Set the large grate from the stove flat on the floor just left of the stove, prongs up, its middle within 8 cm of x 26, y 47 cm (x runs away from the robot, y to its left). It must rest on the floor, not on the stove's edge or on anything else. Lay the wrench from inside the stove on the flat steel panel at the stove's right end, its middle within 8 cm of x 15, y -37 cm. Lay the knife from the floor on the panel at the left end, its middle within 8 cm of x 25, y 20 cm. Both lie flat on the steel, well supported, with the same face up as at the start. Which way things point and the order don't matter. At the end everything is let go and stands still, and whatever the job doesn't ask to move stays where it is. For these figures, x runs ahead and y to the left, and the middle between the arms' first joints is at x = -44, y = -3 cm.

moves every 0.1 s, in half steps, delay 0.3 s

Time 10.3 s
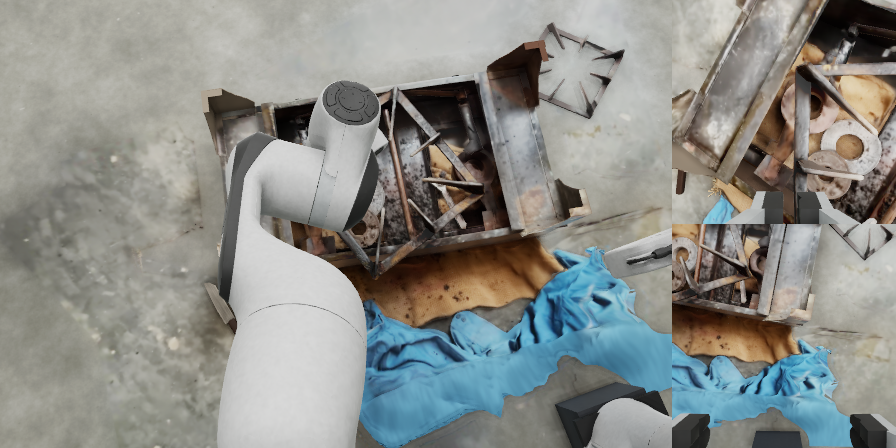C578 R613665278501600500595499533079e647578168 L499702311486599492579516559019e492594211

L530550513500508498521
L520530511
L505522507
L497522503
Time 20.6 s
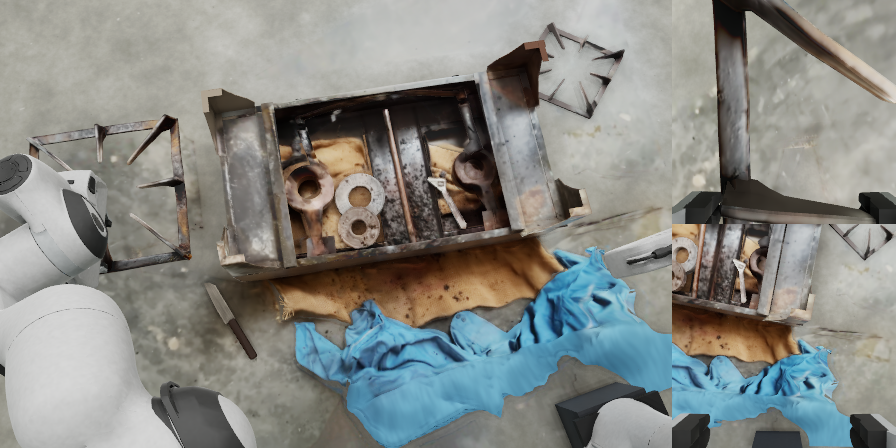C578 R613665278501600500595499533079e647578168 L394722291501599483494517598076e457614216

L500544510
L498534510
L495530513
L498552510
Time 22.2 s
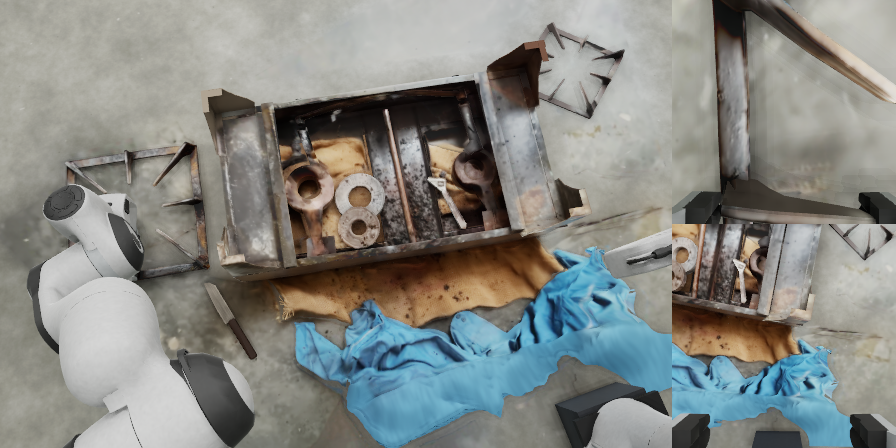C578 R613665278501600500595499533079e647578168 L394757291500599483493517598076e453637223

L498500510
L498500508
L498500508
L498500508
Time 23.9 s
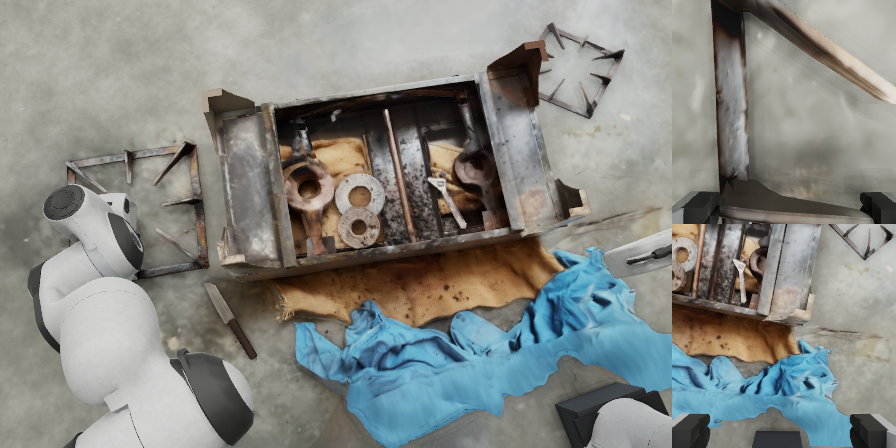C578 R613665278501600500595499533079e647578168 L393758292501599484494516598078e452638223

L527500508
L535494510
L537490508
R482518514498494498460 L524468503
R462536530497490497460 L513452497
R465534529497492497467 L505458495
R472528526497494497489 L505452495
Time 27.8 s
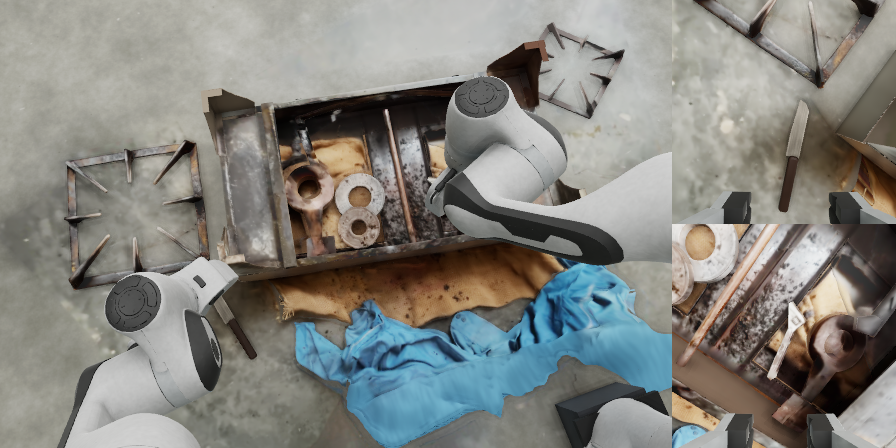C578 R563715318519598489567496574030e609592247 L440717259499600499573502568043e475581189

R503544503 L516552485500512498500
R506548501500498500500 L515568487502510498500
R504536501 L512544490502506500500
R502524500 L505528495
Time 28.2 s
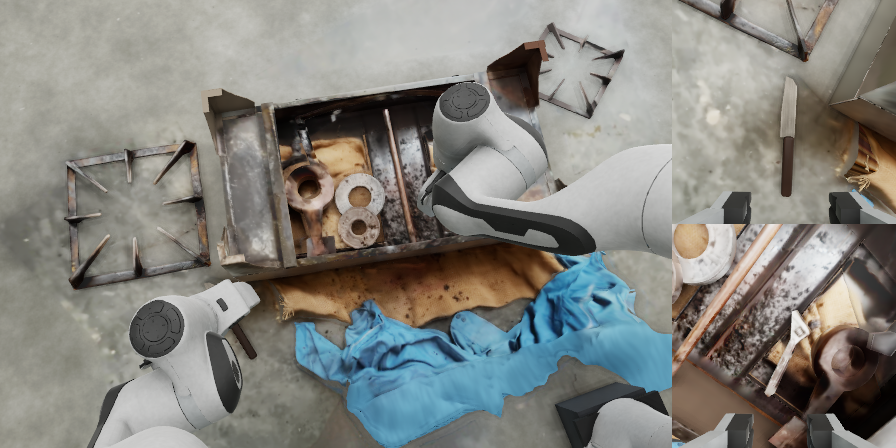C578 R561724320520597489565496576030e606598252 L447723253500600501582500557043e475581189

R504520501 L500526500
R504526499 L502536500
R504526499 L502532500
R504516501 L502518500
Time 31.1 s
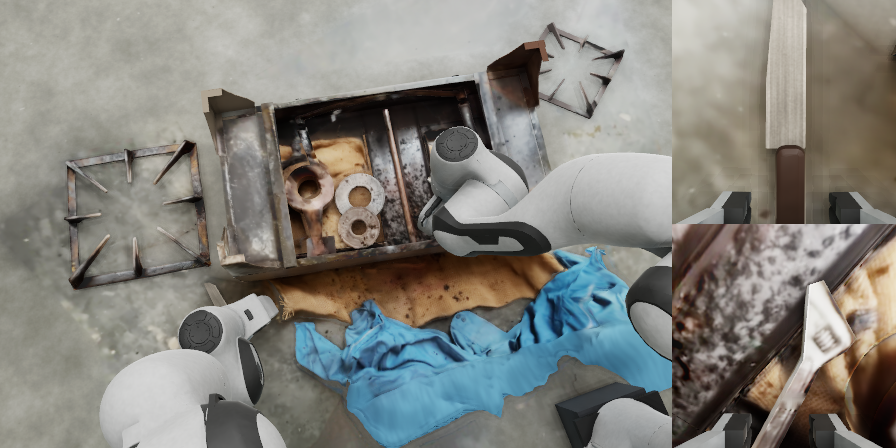C578 R566756317520597489564495577032e601615263 L450760250500600499584500554043e465608216

R500510500 L500508500
R500504502 L500506500
hold
hold
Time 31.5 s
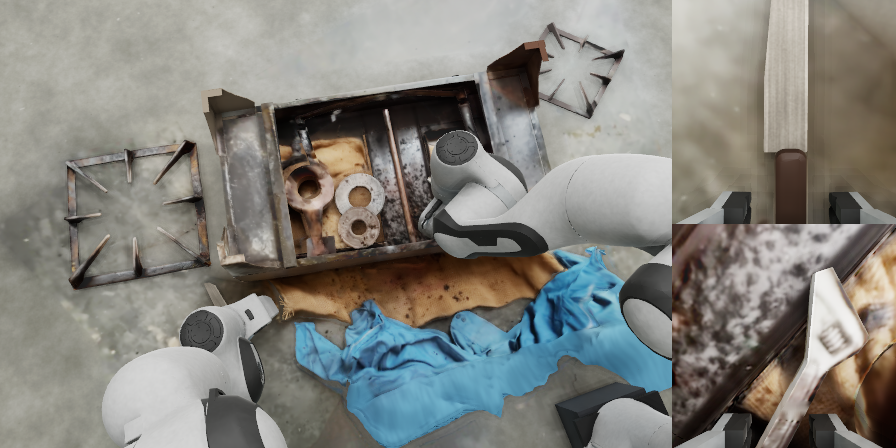C578 R567759317520597489564495577032e600617263 L450762250500600499584500554043e465609217

hold
hold
R500500498498500498468 L500502502500500500460
R500500500500500498468 L500500502500500500460
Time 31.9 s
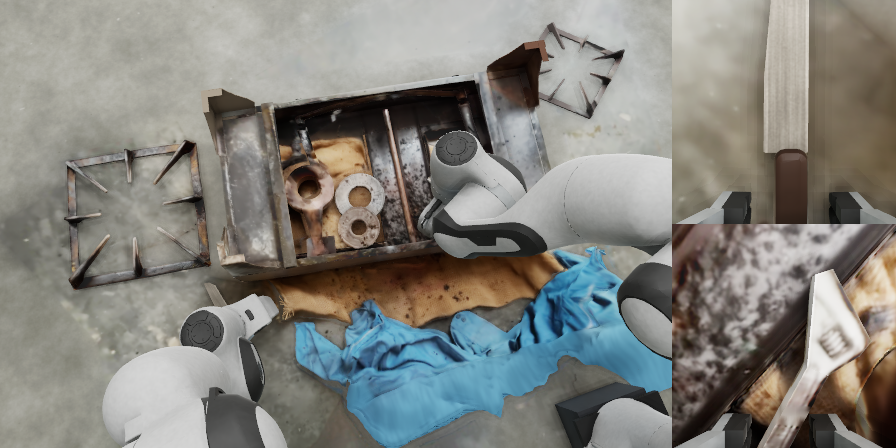C578 R567759317520598490564495577032e600618264 L450762250500600499584500554043e464609217

R498500500500500500480 L500500500500500500473
R500502498500500500487 L500500498500500500483
R502500500500500500487 L500500500500500500483
R500498502500500500487 L500500500500500500483
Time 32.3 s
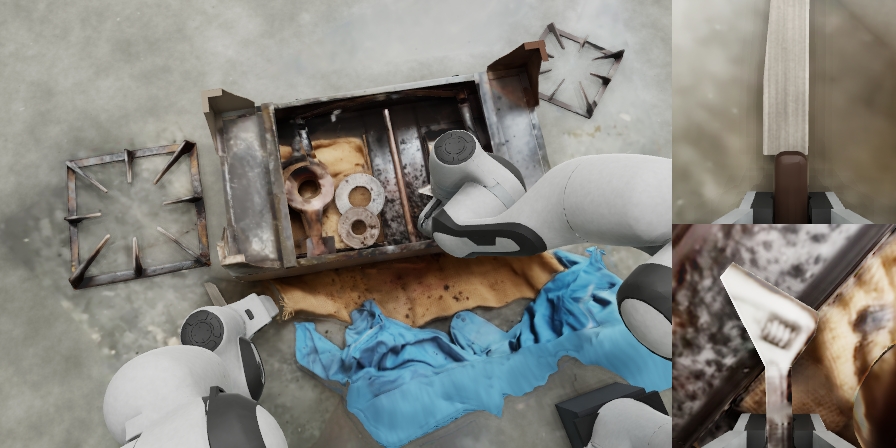C578 R567759317521597489564495577013e600618264 L450762250500600500584500554018e464610217

R495480503 L500484500
R493460505 L500468500
R491446504 L500438498
R492448500 L500424498
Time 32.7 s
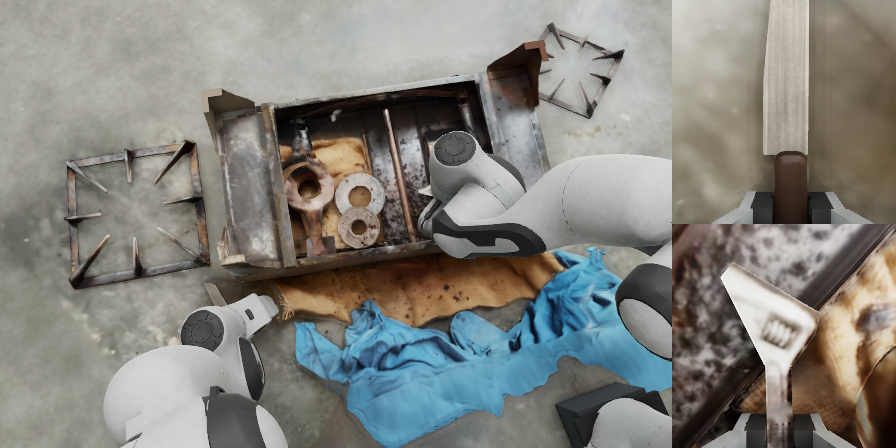C578 R567759317520597490564495577013e600617263 L450762250500600500584500554018e465609216

R492456500 L500414498
R494456501 L500412498
R493454503 L500410498
R493452503 L503410497
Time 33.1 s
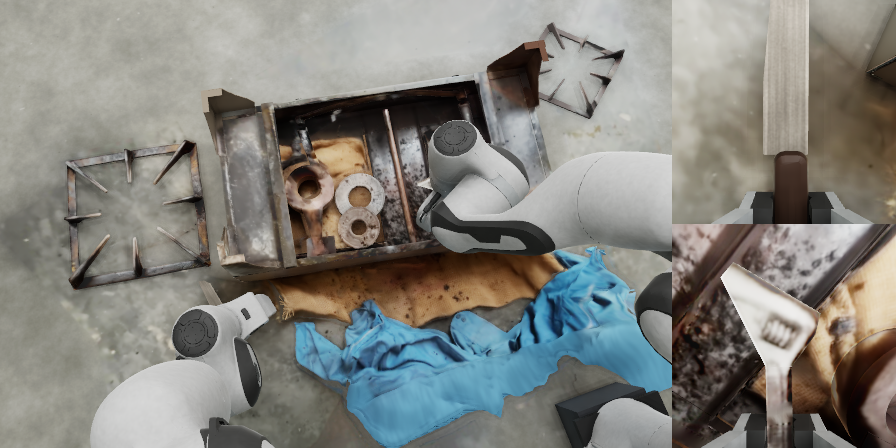C578 R565749318521597490564494577013e601611260 L450750251499600500584501554018e468599210

R491448504 L502412498
R489440504 L500414498
R487426505 L500412498
R485420505 L501412496
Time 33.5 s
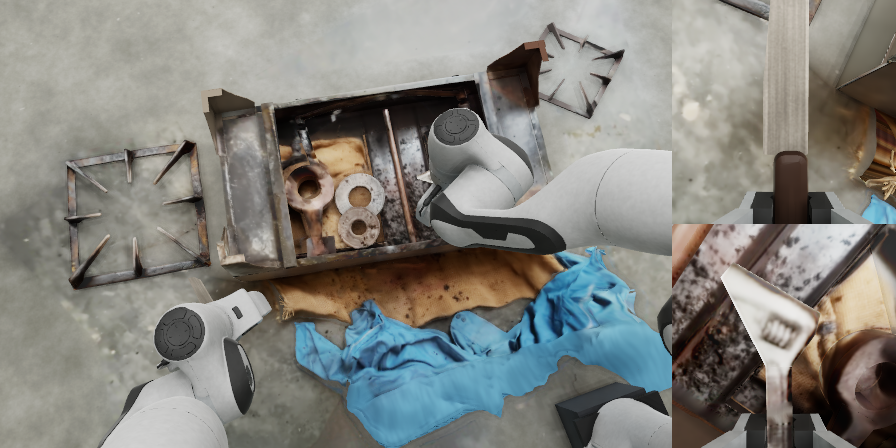C578 R563741319521597490564494577013e602607258 L449734251500600500584500554018e472587198

R491450502 L501448496
R498486500 L501484496
R502512498 L500510498
R502506500
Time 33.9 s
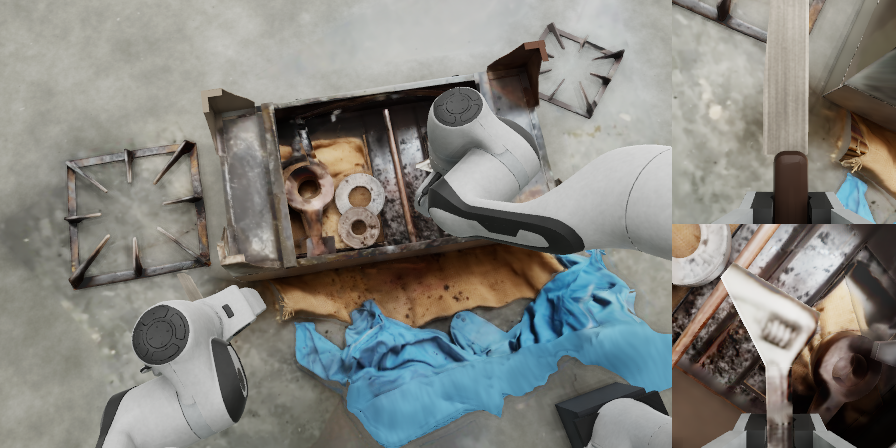C578 R560725321521597490564494577013e605600253 L450715251500600500584500554018e480578183

L498496502
L498496500
hold
hold
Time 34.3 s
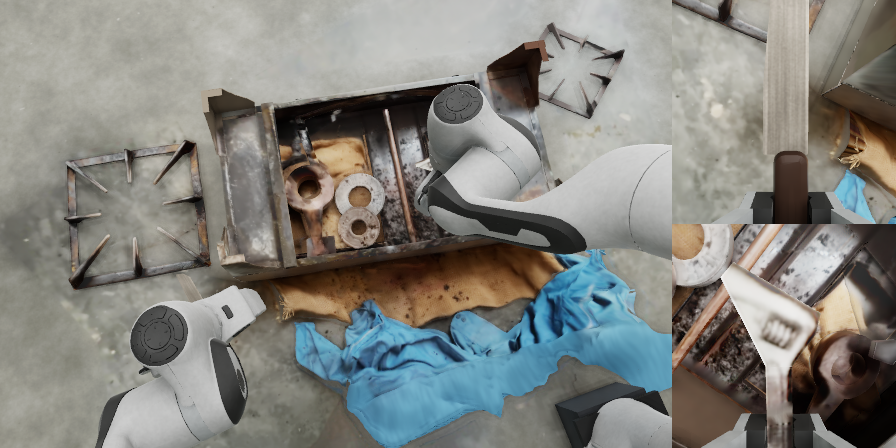C578 R560725321520597490564495577013e605599253 L450715250500600500584500554018e480577182

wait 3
R519490508500502502490 L502474517
R537482517500504502490 L507450534
R550474524500506502490 L508434545
R543484518500510500490 L510456554498506498490
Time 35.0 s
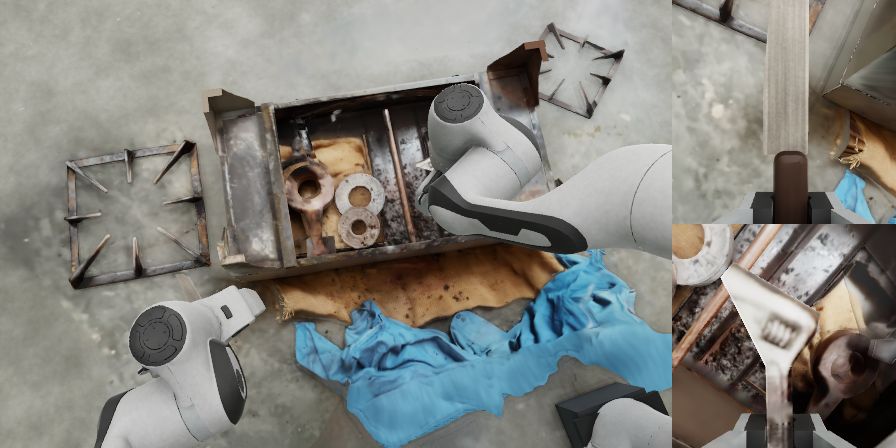C578 R560725321521597489564495577013e605599253 L450715250500600500584500554018e480577182

R534494514500516500490 L511476562498510498490
R532500511500520500490 L511486570500510498490
R533498516500518502490 L510492572500512500490
R532498513500518502490 L509498570500514500490
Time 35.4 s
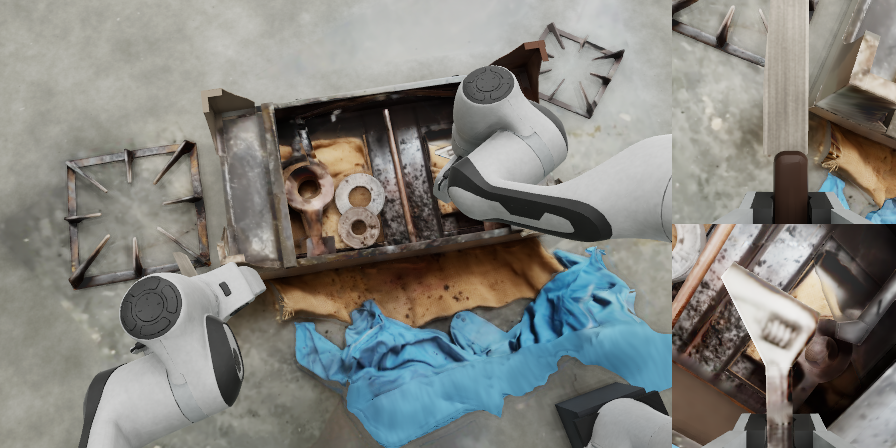C578 R569721325519597488569496572013e610597253 L451703260500600500586500551018e483575178

R530498513500520502490 L510504574498514500490
R530500513500520500490 L512504576498514500490
R530498513500518500490 L510502574500514500490
R530498513498518500490 L508502574500514500490
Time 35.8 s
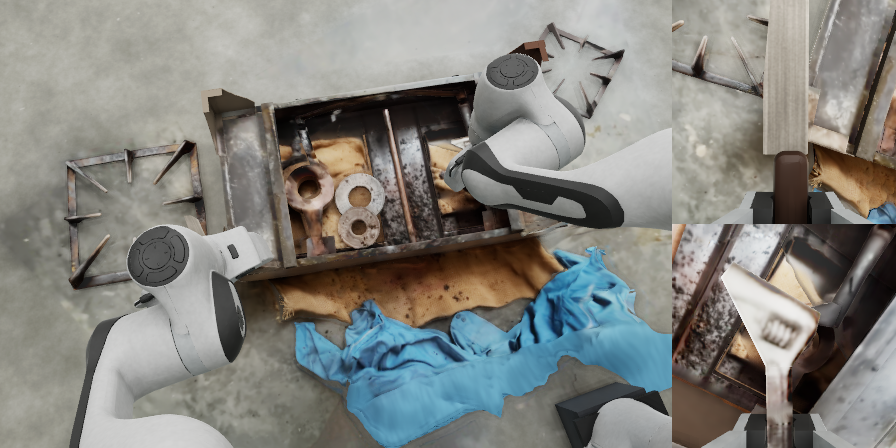C578 R576721328516598485578497562013e612596254 L454702274500600500590500543018e482578185

R529498515498518502490 L508504572500516500490
R531498517500520502490 L510504574498516502490
R531502517500520500490 L512504574500514502490
R529502515500518500490 L510508574500514500490
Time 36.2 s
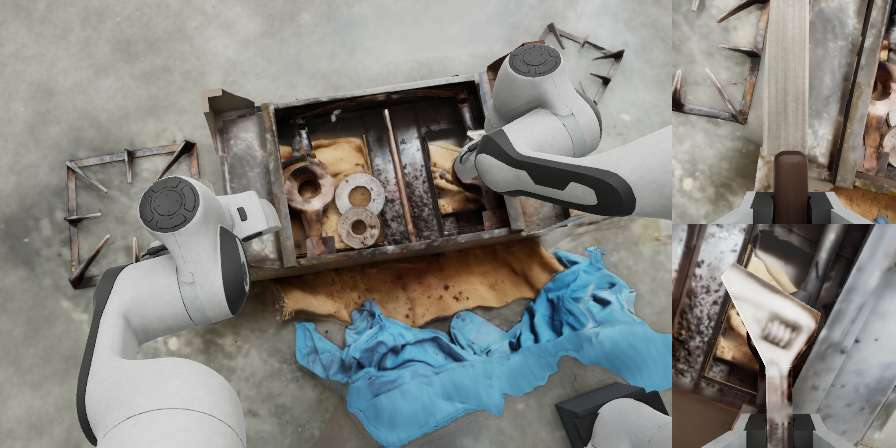C578 R583721330513598482586498551013e614596255 L456702289501600500594499533018e479583194

R529502515500518502490 L510514574500514500490
R529500515500520502490 L508520572498514500490
R533502516500520500490 L507538559498512500490
R529504517500518500490 L506556544498508500490
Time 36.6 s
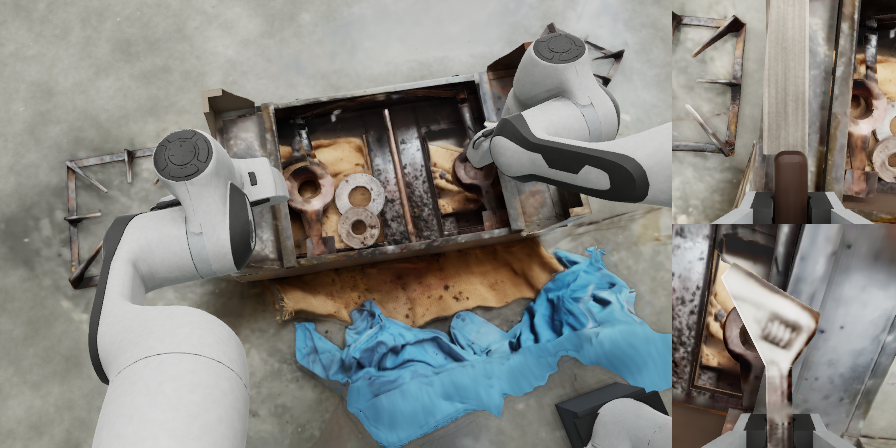C578 R589721333509598481592499538013e617597256 L459702304500600501598500522018e478590204

R527504516498518502490 L503566533500506502490
R526518514498516502490 L503568523
R524532514500514500490 L502568511
R518540512500514500490 L497570503
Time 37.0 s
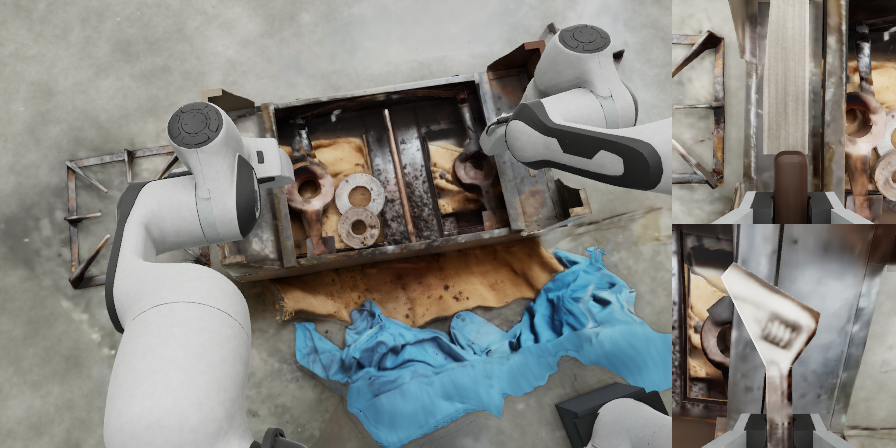C578 R596721336506598479597500525013e619598257 L460711314501600499599499515018e476599213

R510526508500508500490 L497548503
R505520505 L499534506
R500522502 L499528504
R498530502 L500538502
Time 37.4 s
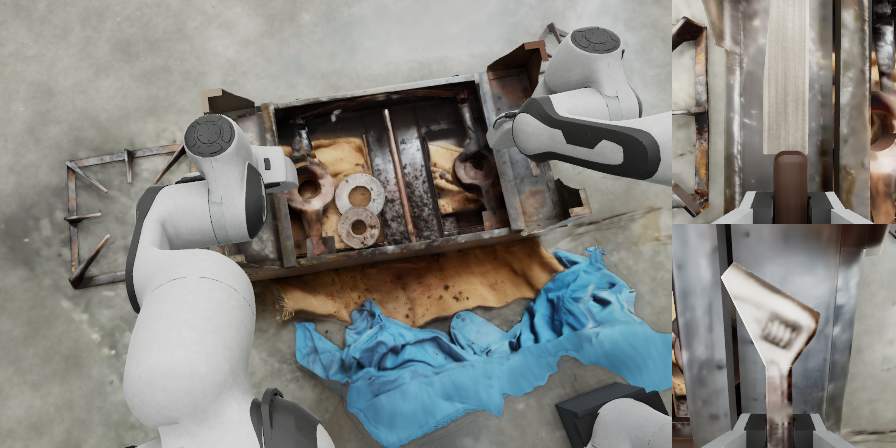C578 R600728338503598478599501515013e620601261 L461724316501600499599500514018e475607219

R499524504 L500536502
R499512504 L500524502
R499510504 L499516504
R500512502 L499518504
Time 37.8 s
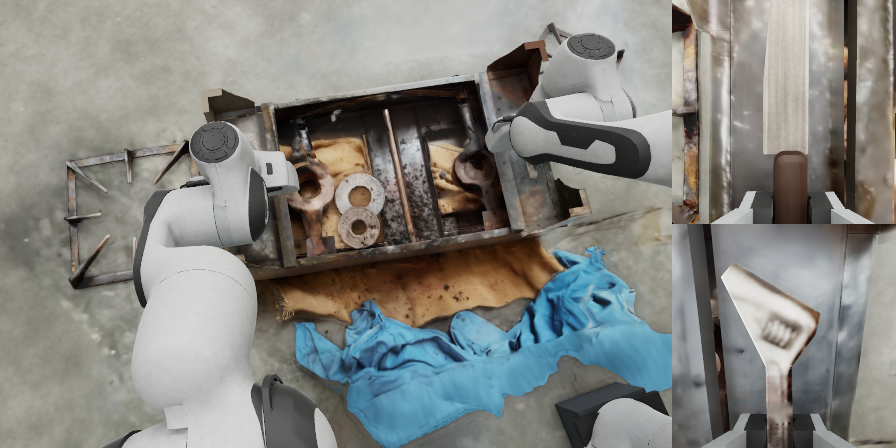C578 R601732338503597478599501515013e620604263 L461730316501600499599500514018e474610221

R500514502 L500520502
R500512502 L500520502
R499512504 L500518502
R499508504 L499512504
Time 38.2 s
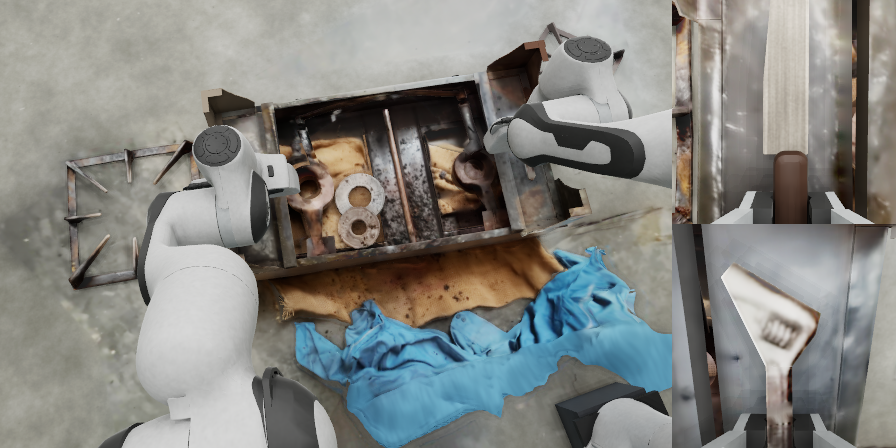C578 R601735339503597478599501515013e620605264 L461734316501600499599500514018e474613222

R498504502 L500506502
hold
hold
hold
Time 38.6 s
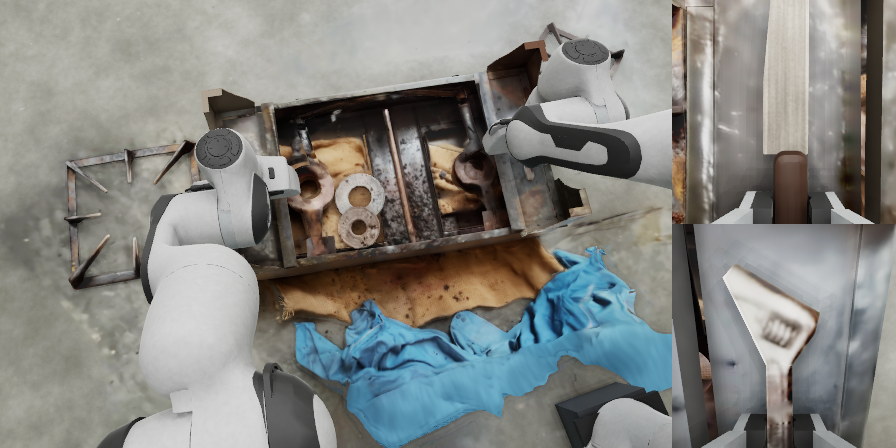C578 R601736339503597478599501515013e619606264 L461736316501600499599500514018e474614223

hold
hold
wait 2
R500500502500502500514 L500500502500500500517
R502500502500502500514 L500500502500500500517
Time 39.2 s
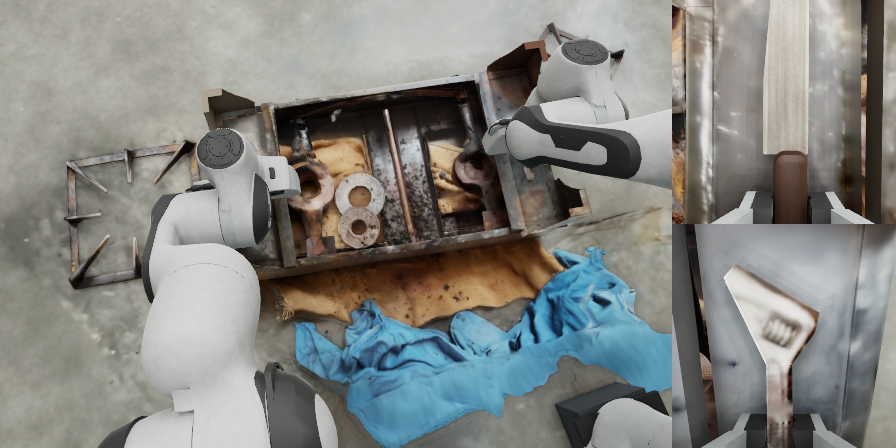C578 R601736339503597478599501515013e619606265 L461736316500600499599500514018e474614223

R502500500500500500514 L500500500500500500516
hold
hold
hold
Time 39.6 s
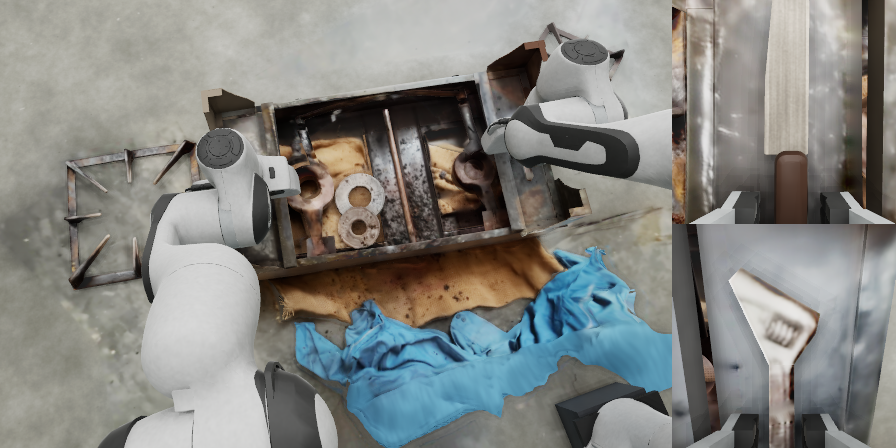C578 R600736339502598478599501514024e619606265 L461736316500600500599500514033e474614223

hold
hold
R500472498 L500472500
R500444498 L500444500
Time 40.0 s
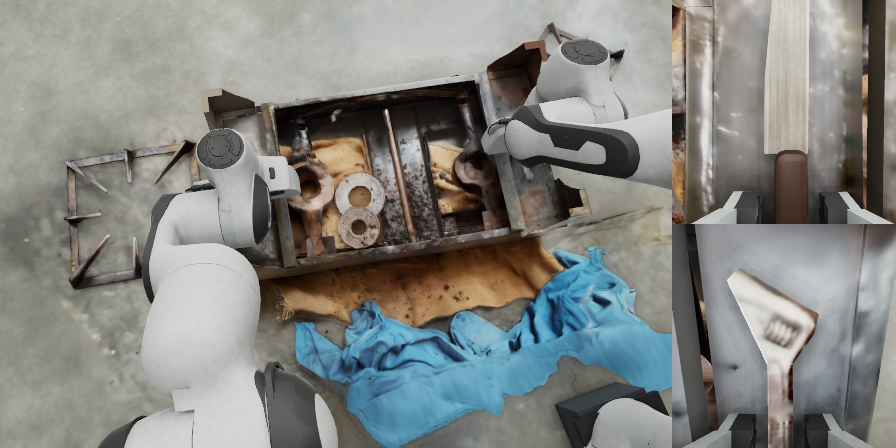C578 R600736339502598478599501514026e619606264 L461736316500600500599500514032e474614223

R498416500500500500540 L500418498500500498540
R497414497500500500540 L501418496500500498540
R498410498500500500539 L501414496500502498532
R499398496500500500518 L501400496498502498511
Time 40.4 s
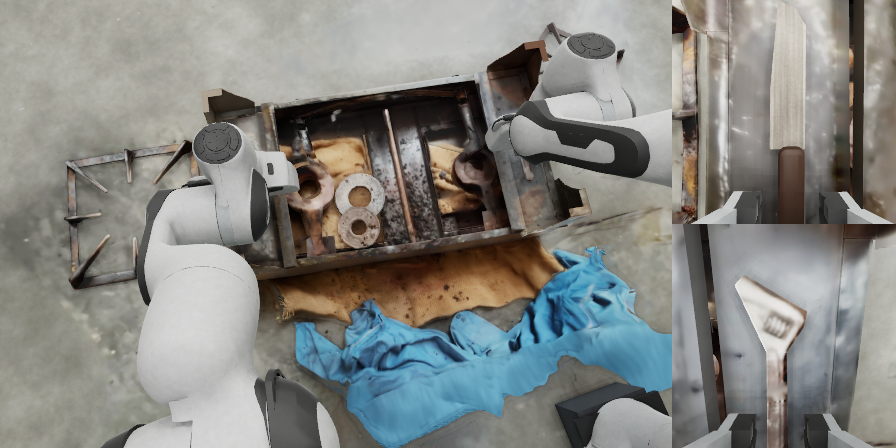C578 R601729339503598478599501514033e620603262 L460729317499600500599501514039e475610221

R498384498500500500506 L505388497
R497386495 L501390494
R497438497 L503442497
R496482499 L502486498
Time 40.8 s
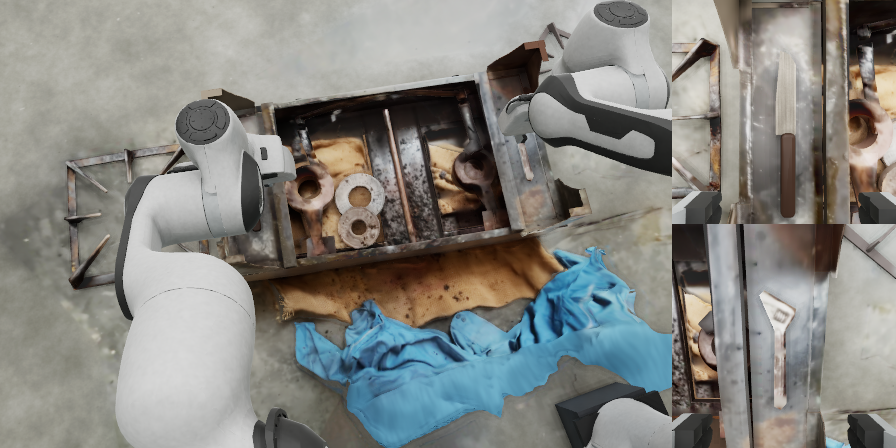C578 R601710339502598479599501515076e622593254 L460709317500600500599500513076e476601214

R498510500 L502512500
L500506502
R498492502 L500494500
R498496500
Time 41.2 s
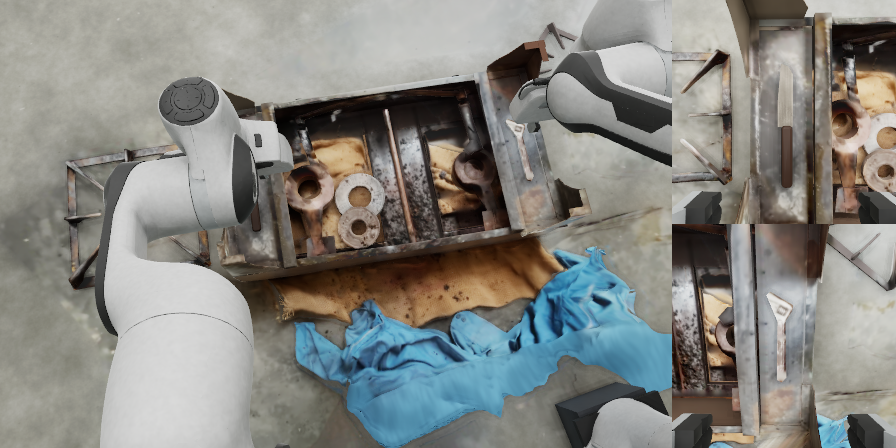C578 R601699339502598478599501515076e624588248 L461699316500600499599500513076e478595210

hold
hold
hold
hold
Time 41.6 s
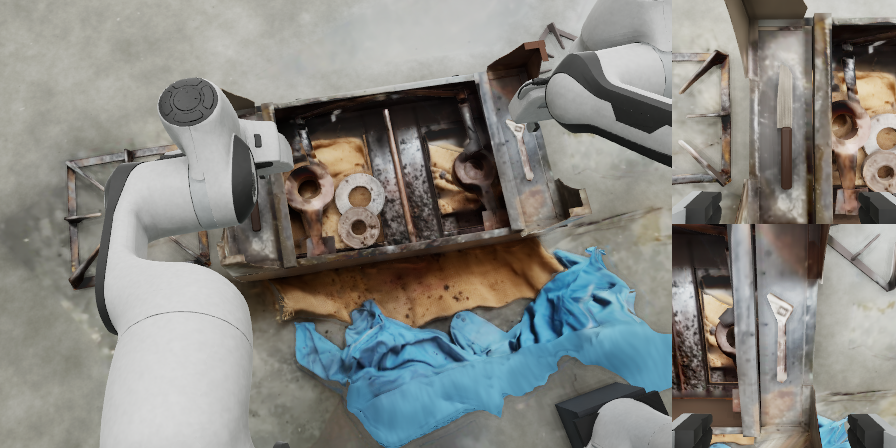C578 R601699339502598478599501515076e624588248 L461699316500600500599500513076e477596210

hold
hold
hold
hold
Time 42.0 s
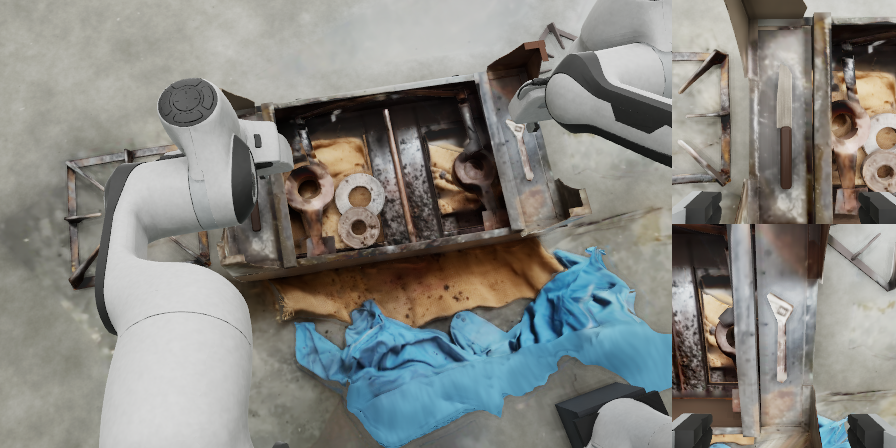C578 R601699339502598478599501515076e624589249 L461699316501600500599499513076e477596210

hold
hold
hold
hold
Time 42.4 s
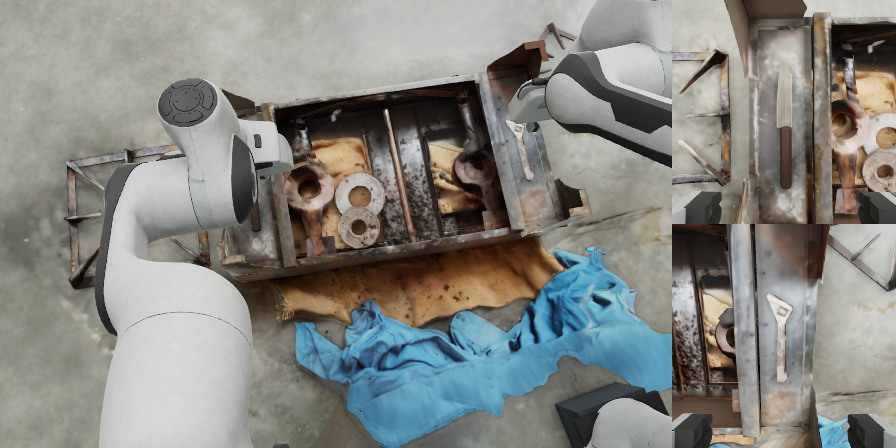C578 R601699339502598478599501515076e624589249 L461699316501600500599499513076e477595210

hold
hold
hold
hold
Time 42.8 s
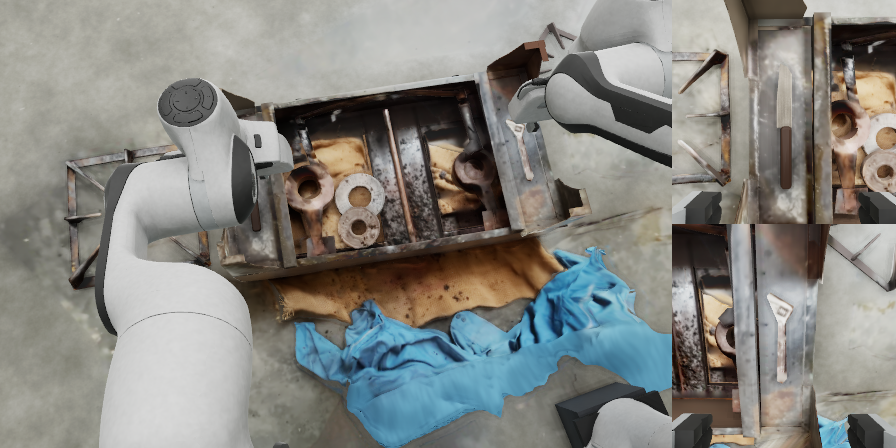C578 R601699339502598478599501515076e624589249 L461699316501600500599499513076e477595210

done
